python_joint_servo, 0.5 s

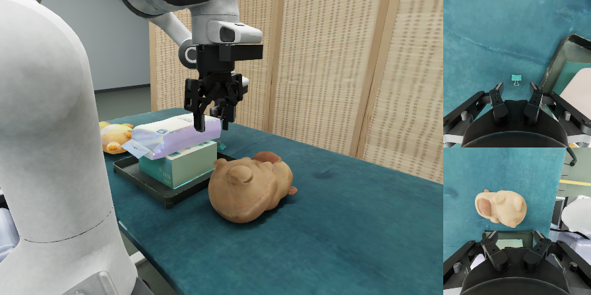R joints -15 -40 25 -167 20 128 34, 305 -215 204, 0 0 -100, -100 -4 0, 85. L joints 19 37 -42 -114 36 136 -21, 561 27 74, 0 1 -100, -93 -36 0, 62. Camera -55 -596 364, 65 66 -38, 71 -70 0
right.servo_j([-0.269, -0.698, 0.432, -2.920, 0.352, 2.236, 0.594])
right.gripper.move(0.085)
left.servo_j([0.329, 0.640, -0.736, -1.983, 0.632, 2.379, -0.366])
left.gripper.move(0.062)

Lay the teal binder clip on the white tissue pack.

right.servo_j([-0.270, -0.695, 0.432, -2.920, 0.352, 2.236, 0.590])
left.servo_j([0.267, 0.747, -0.652, -1.953, 0.707, 2.451, -0.400])
